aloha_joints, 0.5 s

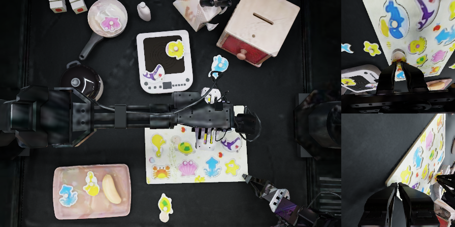R joints 66 12 50 -62 56 59, -152 -228 24, 39 63 -68, 36 57 74, 0. L joints 1 54 -48 0 89 9, 11 -87 42, 0 9 -100, -99 11 1, 9. Camera -12 3 677, 7 -2 -100, 1 -100 2
[0.021, 0.944, -0.836, -0.005, 1.545, 0.156, 0.17, 1.150, 0.203, 0.879, -1.074, 0.985, 1.037, 0.00]

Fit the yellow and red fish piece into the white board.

[0.022, 0.958, -0.834, -0.005, 1.544, 0.153, 0.00, 1.145, 0.214, 0.887, -1.054, 0.966, 1.031, 0.00]
